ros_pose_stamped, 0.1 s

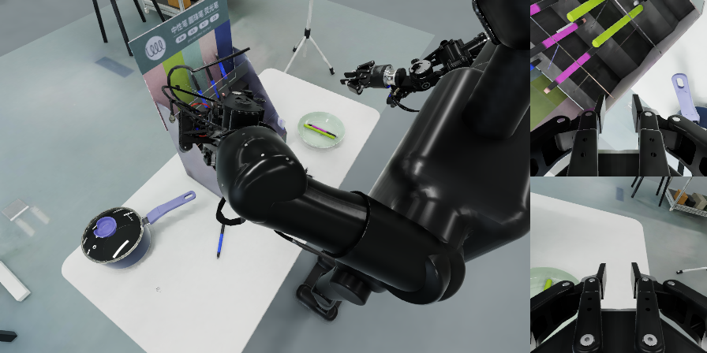R 358 -426 207, 87 -9 -49, 5 -96 27, 30. L 515 146 275, 56 -12 -82, -53 71 -47, 32. Camera 103 451 860, 32 -45 -84, -82 -58 0
right_pose: {position: {x: 0.3580, y: -0.4257, z: 0.2074}, orientation: {x: 0.857, y: 0.090, z: 0.495, w: 0.107}}
right_gripper: {position: 0.0298}
left_pose: {position: {x: 0.5151, y: 0.1464, z: 0.2754}, orientation: {x: -0.347, y: 0.888, z: -0.164, w: 0.252}}
left_gripper: {position: 0.0317}

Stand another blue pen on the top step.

right_pose: {position: {x: 0.3579, y: -0.4256, z: 0.2073}, orientation: {x: 0.857, y: 0.090, z: 0.495, w: 0.107}}
left_pose: {position: {x: 0.4897, y: 0.1865, z: 0.2306}, orientation: {x: -0.469, y: 0.847, z: -0.173, w: 0.180}}
left_gripper: {position: 0.0314}
